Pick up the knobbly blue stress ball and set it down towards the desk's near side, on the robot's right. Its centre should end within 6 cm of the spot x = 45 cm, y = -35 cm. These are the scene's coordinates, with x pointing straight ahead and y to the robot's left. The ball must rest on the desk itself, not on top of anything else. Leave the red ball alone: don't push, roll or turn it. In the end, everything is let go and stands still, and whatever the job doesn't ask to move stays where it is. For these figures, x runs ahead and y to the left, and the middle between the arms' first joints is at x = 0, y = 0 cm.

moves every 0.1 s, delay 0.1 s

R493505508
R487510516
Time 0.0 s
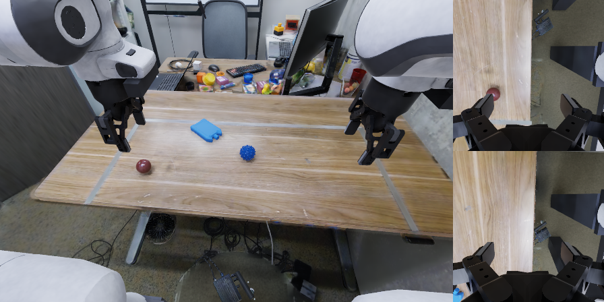C546 R567584330498600500491500400085e558498212 L444583340499600500490500400085e432498222

R475519529
R464527540
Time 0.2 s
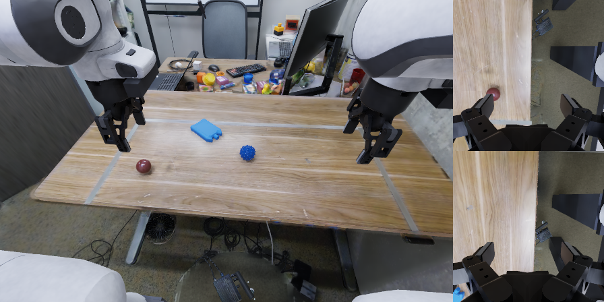C546 R565585332499600502492502400085e558497214 L444583340499600500490500400085e432498222

R455535551
R450539559497501500500
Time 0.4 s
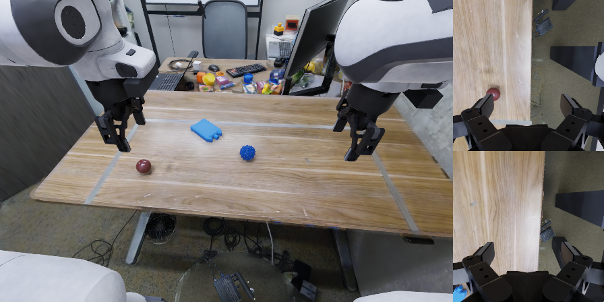C546 R560588338499600503492503400085e558494220 L444583340499600500490500400085e432498222

R447542564497502500500
R446544567497502501500
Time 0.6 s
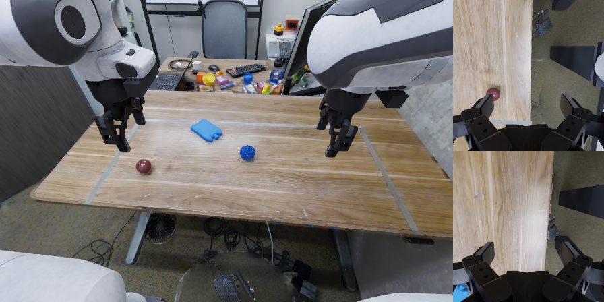C546 R553593346500600503493503400085e558492231 L444583340499600500490500400085e432498222

R446546567497502501500
R447548566497502501500
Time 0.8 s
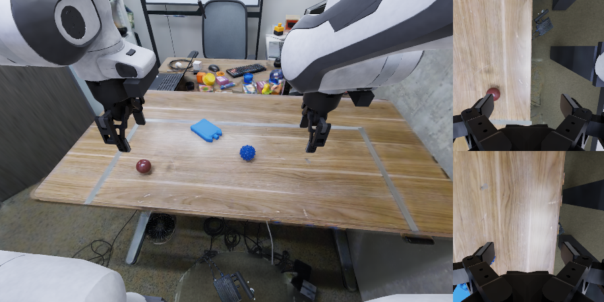C546 R545599354501600503493503400085e557490243 L444583340499600500490500400085e432498222

R449551565497502501500
R451553565497502500500
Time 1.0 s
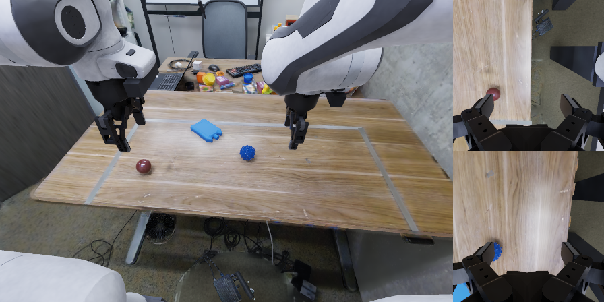C546 R538605363500600502492502400085e556491256 L444583340499600500490500400085e432498222

R453557563
R454561562
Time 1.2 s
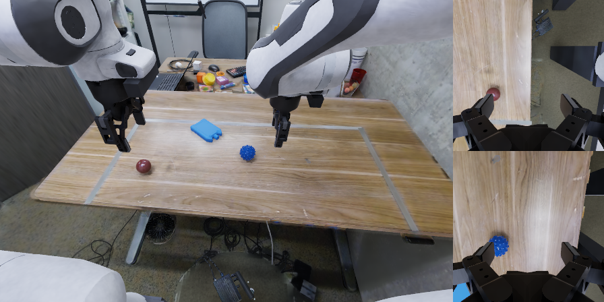C546 R531612371500600501492501400085e555493268 L444583340499600500490500400085e432498222

R460561555
R465559549
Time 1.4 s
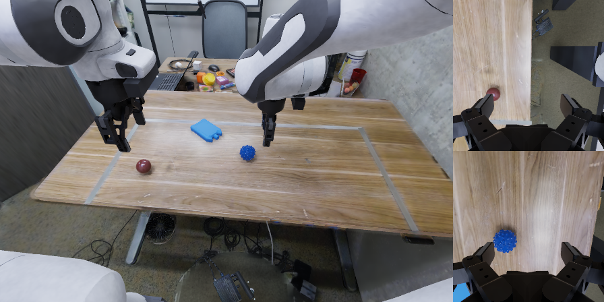C546 R525620378500600501491501400085e554497279 L444583340499600500490500400085e432498222

R473551540
R479543532
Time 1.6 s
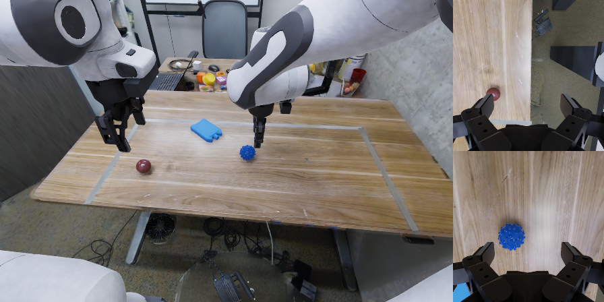C546 R520627383499600500491500400085e552502288 L444583340499600500490500400085e432498222

R486531524
R491523518
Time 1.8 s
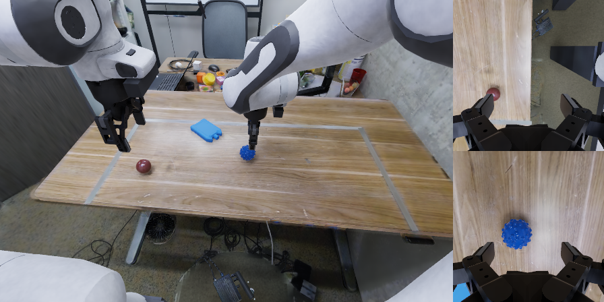C546 R518633387499600499491499400085e552505293 L444583340499600500490500400085e432498222

R495514513
R498509510
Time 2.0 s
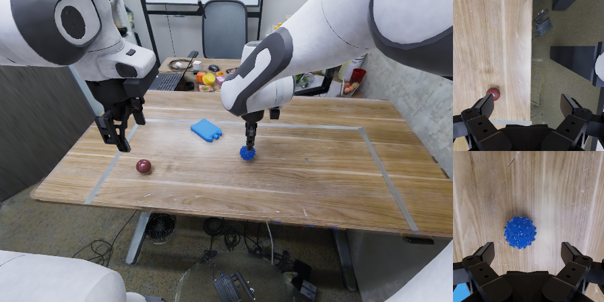C546 R517635388499600499491499400085e551507296 L444583340499600500490500400085e432498222

R500506507
R500505505
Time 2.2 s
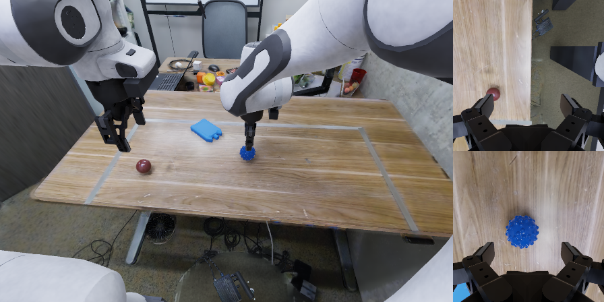C546 R517635389499600499491499400085e551507296 L444583340499600500490500400085e432498222

R500505504
R500505504
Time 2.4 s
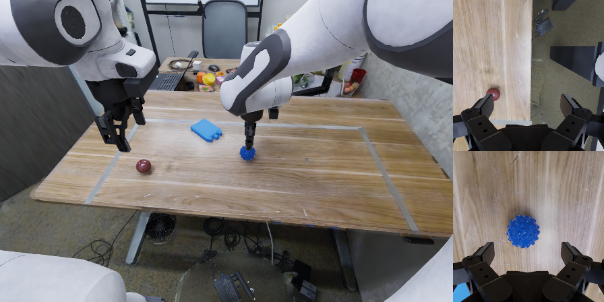C546 R517635389499600499491499400085e551507296 L444583340499600500490500400085e432498222

R500505503
R500505503
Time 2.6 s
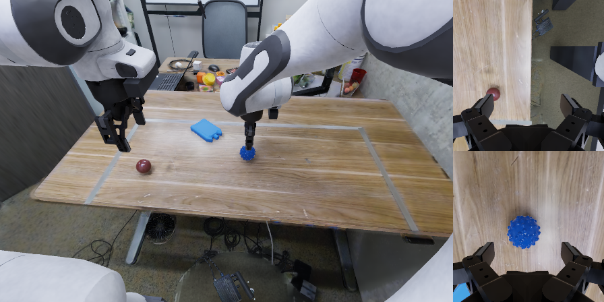C546 R517635389500600499491499400085e551508297 L444583340499600500490500400085e432498222

R500503502
hold
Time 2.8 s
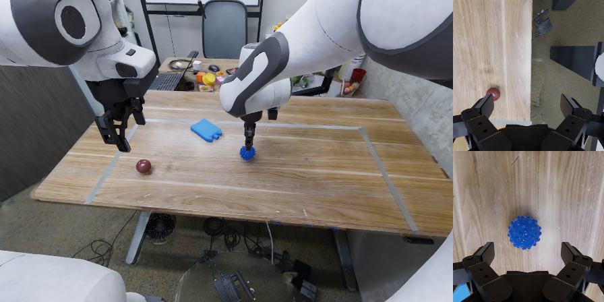C546 R517636390500600499490499400085e550508297 L444583340499600500490500400085e432498222

hold
hold
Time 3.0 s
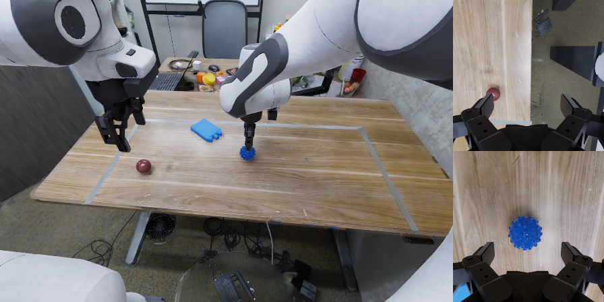C546 R517637390500600499490500400085e550509298 L444583340499600500490500400085e432498222

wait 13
R502511501
R504524503
R504535504
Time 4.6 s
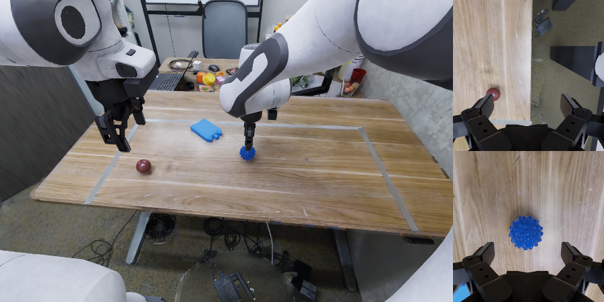C546 R517637390500600500490500400085e550509298 L444583340499600500490500400085e432498222

R503541503
R502541503
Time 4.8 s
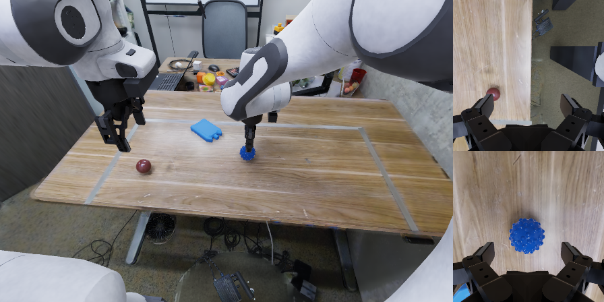C546 R518642390500600500491500400085e550511300 L444583340499600500490500400085e432498222

R500535503
R499528504
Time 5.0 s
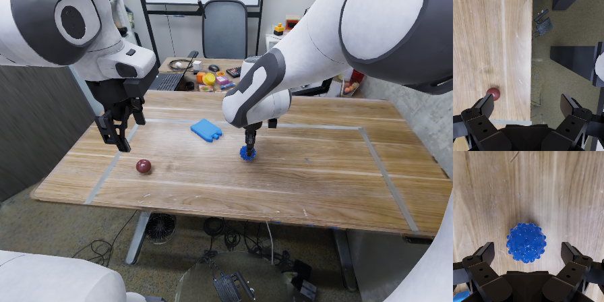C546 R518647390500600499491499400085e550513303 L444583340499600500490500400085e432498222

R499522505
R499517506
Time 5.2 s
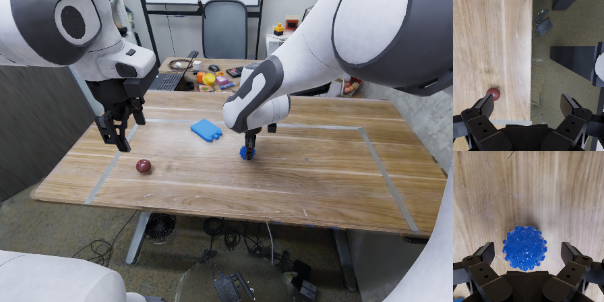C546 R518650390500600499491499400085e550514304 L444583340499600500490500400085e432498222

R499515506
R499515507
